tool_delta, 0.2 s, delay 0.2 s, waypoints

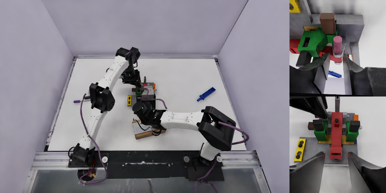R 12 734 417, -2 32 95, 100 -1 2, 43. L -33 758 545, 11 99 -1, -1 1 100, 28. Camera 853, 1 86 51, 100 -1 0

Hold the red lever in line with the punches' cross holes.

R500500501499500501501 L500502490497498499501
